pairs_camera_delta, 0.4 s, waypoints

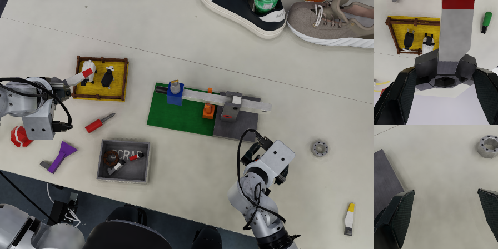R 199 68 905, 49 -41 77, 75 65 -13, 65. L -279 -67 819, -1 -12 99, -100 0 -1, 56. Camera 947, 0 -29 -96

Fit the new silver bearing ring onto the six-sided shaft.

R: position x=+71 y=+2 z=+10 rotation rx=+2.1 ry=+9.6 rz=+9.1 grip=+1 | L: position x=+0 y=+0 z=+0 grip=-11
